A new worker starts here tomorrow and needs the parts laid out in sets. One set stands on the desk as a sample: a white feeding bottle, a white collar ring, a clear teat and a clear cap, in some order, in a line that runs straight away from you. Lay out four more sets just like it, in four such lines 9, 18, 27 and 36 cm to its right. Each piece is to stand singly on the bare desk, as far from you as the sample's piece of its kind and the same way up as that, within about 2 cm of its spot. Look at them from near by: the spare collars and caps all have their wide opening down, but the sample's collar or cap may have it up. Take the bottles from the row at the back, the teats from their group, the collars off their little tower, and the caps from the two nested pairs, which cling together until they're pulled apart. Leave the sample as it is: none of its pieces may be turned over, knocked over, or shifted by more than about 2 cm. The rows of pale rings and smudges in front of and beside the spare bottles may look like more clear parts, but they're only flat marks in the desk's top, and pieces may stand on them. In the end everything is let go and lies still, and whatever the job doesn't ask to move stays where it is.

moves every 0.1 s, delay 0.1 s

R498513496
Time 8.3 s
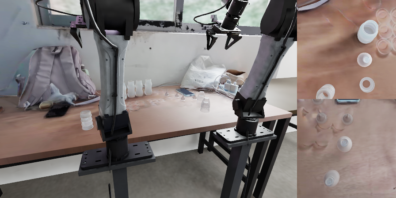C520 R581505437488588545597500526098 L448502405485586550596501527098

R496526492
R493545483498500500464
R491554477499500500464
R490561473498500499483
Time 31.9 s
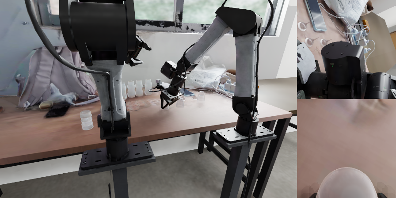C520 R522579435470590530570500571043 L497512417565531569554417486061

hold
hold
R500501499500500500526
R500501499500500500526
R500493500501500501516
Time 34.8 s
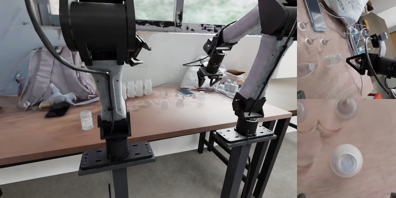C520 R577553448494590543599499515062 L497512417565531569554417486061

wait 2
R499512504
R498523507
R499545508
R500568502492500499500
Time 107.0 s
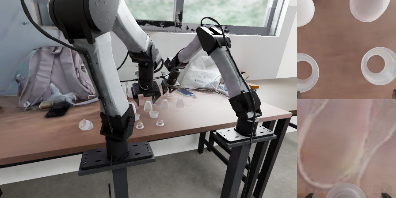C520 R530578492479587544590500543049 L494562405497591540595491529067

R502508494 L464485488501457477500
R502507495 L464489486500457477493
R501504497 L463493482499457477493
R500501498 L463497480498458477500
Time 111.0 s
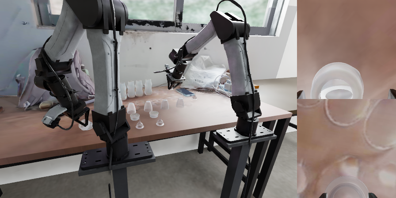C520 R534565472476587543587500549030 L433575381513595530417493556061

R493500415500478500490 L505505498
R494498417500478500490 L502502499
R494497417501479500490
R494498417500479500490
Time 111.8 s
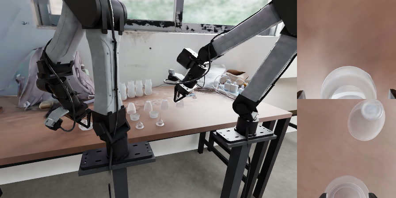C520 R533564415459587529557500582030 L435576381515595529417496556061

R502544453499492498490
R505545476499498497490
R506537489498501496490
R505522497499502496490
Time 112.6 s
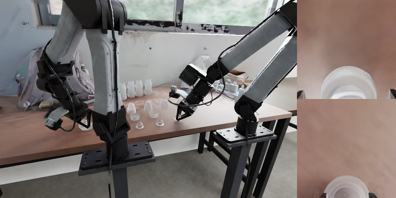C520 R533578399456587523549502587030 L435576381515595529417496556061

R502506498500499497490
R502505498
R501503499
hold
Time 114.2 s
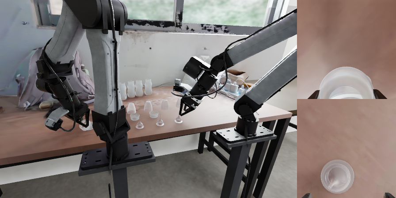C520 R537568402457588522557507582053 L435575380514595529418495556037

R491451527465522521500 L505456505509504509490
R490456525463522522518 L522458520518512509490
R489456525463523522518 L533456538528520513490
R489455527464524523508 L549459547535526513490
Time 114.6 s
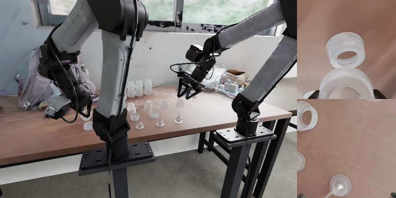C520 R539556413450587504575540553066 L439563382506592539422480560037

R491455529464525523500 L558465547536529511490
R492455530465525522500 L562468545536529509490
R492455532465526522500 L563468544535529507490
R493454534465527522500 L564469541534528506490
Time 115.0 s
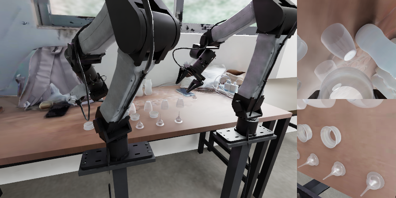C520 R539547422437576488576564509070 L456553399508571570452442565037

R495454534465528521500 L564471538532527505490
R496454535464528521500 L564473535530526505490
R497454536464528520500 L562475534528525505490
R498454537463529520500 L559478533527525506490
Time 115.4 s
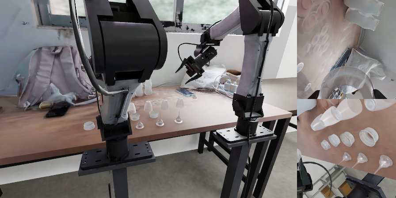C520 R539538432422560483562569462070 L477541415528538588481412544037

R499454537463529520500 L555483534525524508490
R500455535464528519500 L554486534525524510490
R501457532464526518500 L555485534527524512490
R501466522474518514500 L556478535530525514490
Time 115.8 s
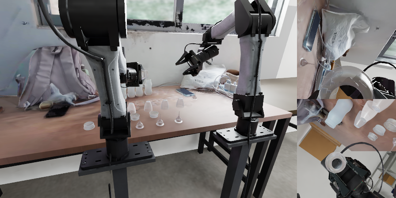C520 R540529443411543489536556425070 L496534428551513585497401516037

R501475513483511511500 L557469538534526515490
R501482508491506508500 L551466535533524514490
R501485508496504506500 L546470529531522514490
R502486507499503505500 L529478516522515510490
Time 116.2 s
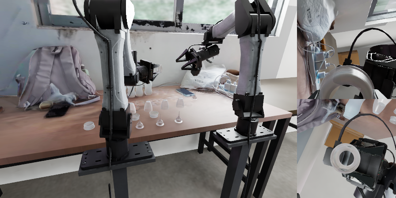C520 R539525445407536492524543413070 L514529441571497571509401486037

R502487507500502505500 L515483506515509507490
R502489505501501504500 L506486501510504504490
R501493503501501503500 L503485502509503503490
R500497501 L503485503508502502490
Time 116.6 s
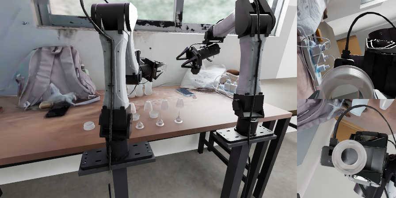C520 R540522447406533494521543412070 L519528444577494564513404476037

L502485503507502502490
L501490502505501501490
L501494501503501501490
L500497501
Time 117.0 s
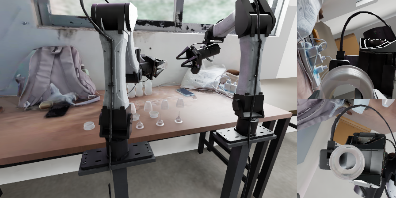C520 R540522447405532494520543412070 L519525444578492562514406470037

L500498501
hold
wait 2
R489502497
R477504496
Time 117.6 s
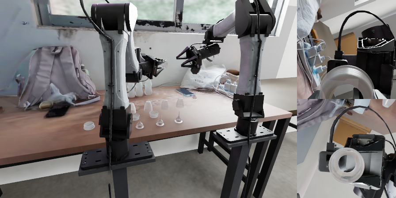C520 R540522448405532495519545413070 L519524444579491561514406469037

R461505489496500499500
R448505484492499499500
R455507484488501498500
R466509487485503496500
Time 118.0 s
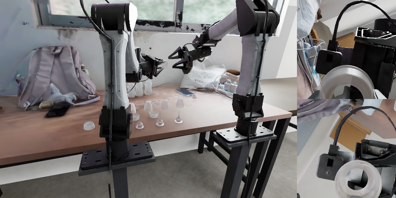C520 R527522448404529495520554418070 L519524444579491561514406469037

R483509492487504495500
R492505495492503496500
R497503497496503497500
R497502497499502497500
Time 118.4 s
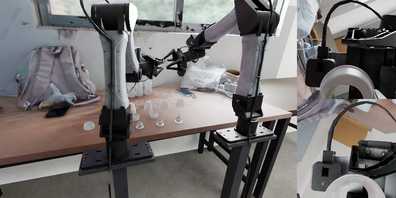C520 R521524446405530494520544412070 L519524444579491561514406469037

R497502496
R497501495
R498501496
R499502498
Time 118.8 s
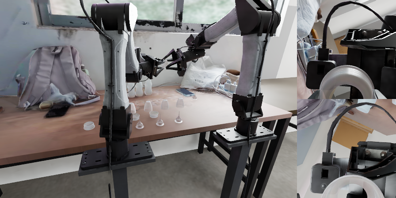C520 R521524446405531495519543412070 L519524444579491561514406469037

hold
hold
hold
hold
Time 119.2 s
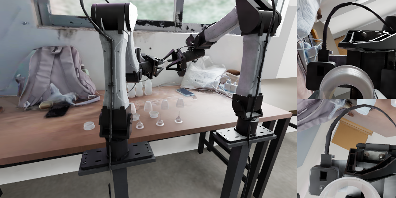C520 R520525445406532495519543412070 L519524444579491561514406469037

hold
R500500500500499501464
R500499500500499501464
R500499500500499501483
R500499500500499501492
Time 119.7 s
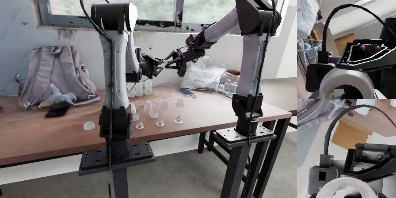C520 R520525445406532495520543412043 L519524445578491562514406469037

R500499500500499501492 L500501499500500500524
R500499500500499501492 L500500499500500500524
L500501499500500500514
hold
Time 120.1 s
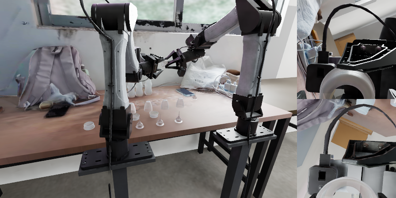C520 R520525445405532495520543412043 L519524445578491562514406469060

hold
hold
R514505503504498498490 L486501495
R527510504507495496490 L472501490499499501500
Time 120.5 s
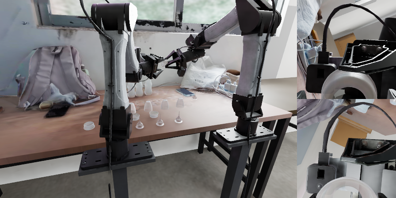C520 R521525444406532493521542411043 L519524445578491562514406469060

R523518502522487492490 L456510476492495510500
R512524498536479489490 L449516461486491517500
R503530492545473486490 L448509450492490525500
R501535490547471483490 L448507450497490531500
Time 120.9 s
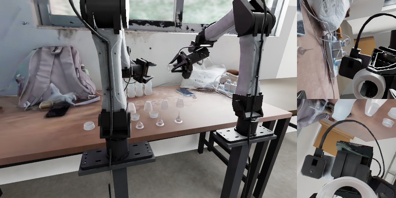C520 R527530441410542486535548419043 L505532437573514567523403495060

R500539487546470481490 L446514452496490534500
R502542486544470479490 L443517457496490537500
R505544482541471478490 L439513464496491539500
R507542482541472477490 L437511466495491541500
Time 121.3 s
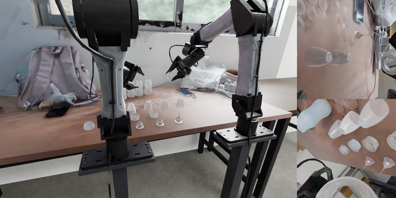C520 R526541435424562482563566459043 L488541417557548567546414523060

R508538483542473477490 L435514465492491542500
R509537484541473477490 L433518462489490541500
R511538484540474476490 L430520460486490541500
R511539486539475476490 L430522456483489540500
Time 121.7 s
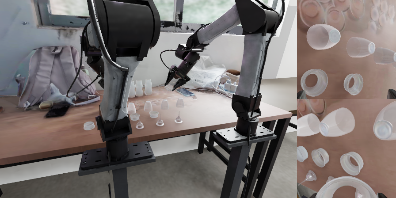C520 R524552427441580491580560509043 L470548403528574561567439542060

R512540487539476476490 L430522454480489539500
R513540488539477476490 L430524450478488538500
R514543490538478476490 L440525451478489532500
R515546492538480476490 L451525454479490527500
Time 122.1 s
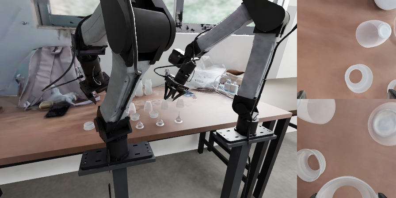C520 R523565419456590509579534552043 L449554391492588548575474561060

R516540499529487481490 L469516469485494519500
R517532504519494486490 L483509479490497511500
R514518509512500491490 L491505487494498507500
R511513505506501492490 L495504490496499504500
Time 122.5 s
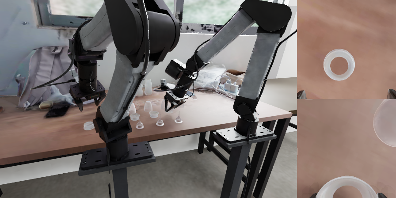C520 R524576417465590526571508570043 L441558383475590535574494567060

R509508504504502494490 L497504492497499503500
R507506503503502496490 L498504493498500503500
R506505503503502496490 L498503494
R506505503503502497490 L499502497
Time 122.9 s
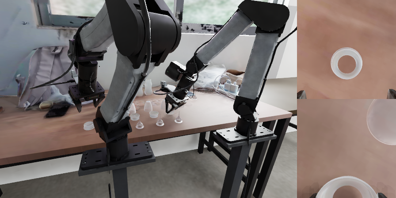C520 R526577417467590528571504570043 L440559382472590533574498568060

R505505502502501497490
R504504501
R502502500
hold
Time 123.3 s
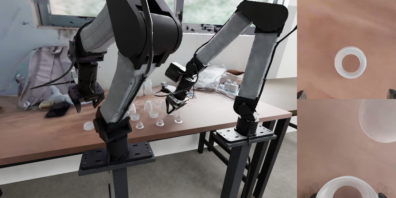C520 R527578418470591530572501569043 L439559381471590532574499568060

hold
hold
hold
R499500500500500500526
R499500500500500500526
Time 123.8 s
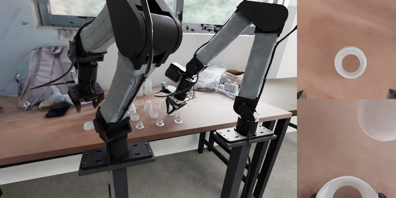C520 R527579418471591530572500569047 L439559381471590532574499568060

R499500500500500500516
hold
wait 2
R500492501502500503500
R499485501504500505500
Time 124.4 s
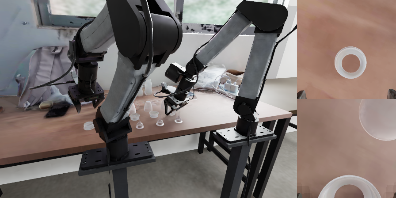C520 R527579418471591530572500569067 L439559381471590533574499568060

R501472502503501505500
R502460505503502504500
R514455521502507503500
R521450540504512505500
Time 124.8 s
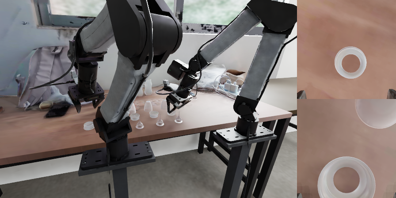C520 R530574416472591530573500569067 L439559381471590533574499568060

R533459554503516505481
R539471556502517504481
R543479557501516503490
R544485555500516502500
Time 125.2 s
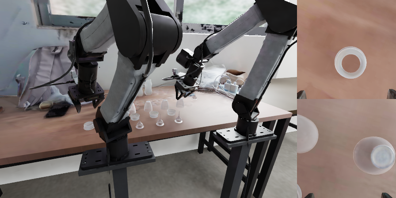C520 R543564433478590538586499552049 L439559381471590533574499568060

R544488555499515502500
R544488554500515502500
R545487555500516502500
R546487555500517502500
